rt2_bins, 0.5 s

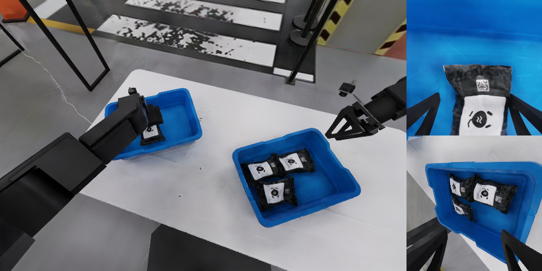R 461 -336 170, -18 55 -82, 22 -79 -57, 67. L 587 239 31, 23 8 -97, 34 -94 1, 88. Base. Camera 217 24 600, 50 0 -87, 0 -100 0

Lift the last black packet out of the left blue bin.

0 129 130 133 130 127 128 81 123 121 122 125 131 127 27 128 128 128
